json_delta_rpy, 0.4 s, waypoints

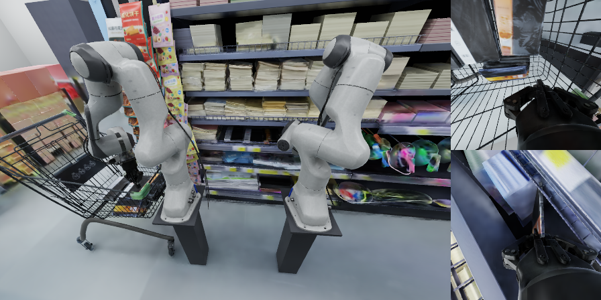R 518 -382 72, 84 -47 -29, 3 57 -82, 9. L 57 594 -1, -33 -22 -92, -14 -95 28, 1. Camera -526 -7 689, 80 11 -58, 10 -99 -6

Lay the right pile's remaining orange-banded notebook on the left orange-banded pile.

{"right": {"position": {"x": 4.7, "y": 9.0, "z": 3.1}, "rotation": {"roll": -1.0, "pitch": 0.8, "yaw": 0.0}, "grip": 0.00}, "left": {"position": {"x": 0.0, "y": 0.1, "z": 0.0}}}
